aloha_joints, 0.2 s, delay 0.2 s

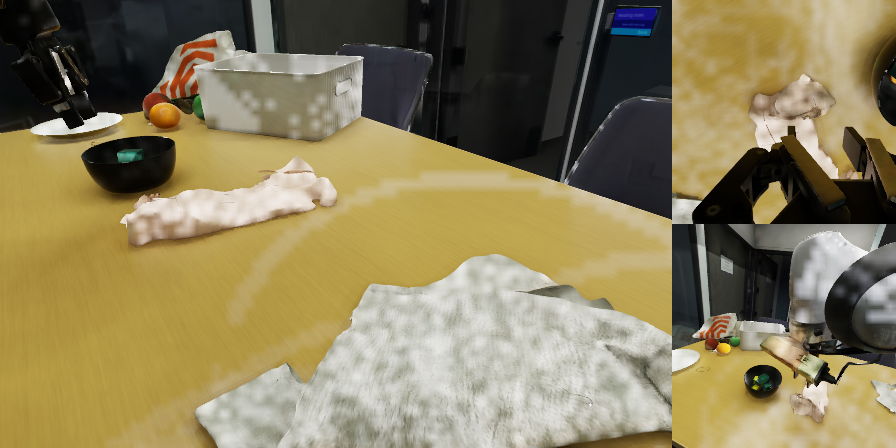R joints 8 17 40 -108 -31 116 109, 471 383 179, 18 -19 -97, 73 68 0, 47. Camera 164 -322 338, 70 54 -47, 60 -80 -3
[0.144, 0.290, 0.698, -1.885, -0.545, 2.018, 1.907, 0.54]

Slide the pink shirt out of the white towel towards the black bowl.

[0.136, 0.289, 0.703, -1.895, -0.546, 2.025, 1.909, 0.54]
